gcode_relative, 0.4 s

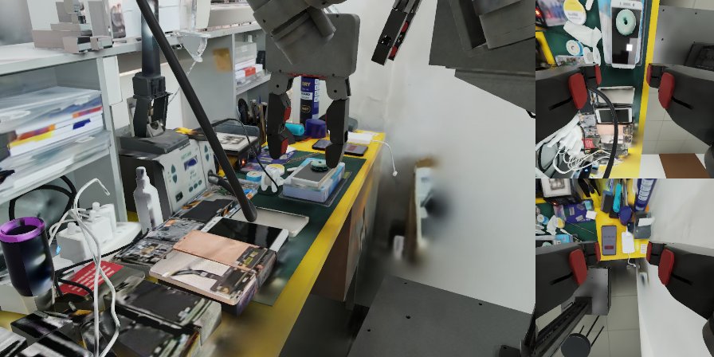R 293 -437 270, 31 2 -95, 1 -100 -2, 106. L 328 45 116, -1 3 -100, -100 -3 0, 106. Camera -9 860 438, 43 -81 -39, -88 -47 0

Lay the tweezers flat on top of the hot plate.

T2 G91 G1 X-1.2 Y2.1 Z2.8 A-0.1 B0.1 C0.0 S105.6
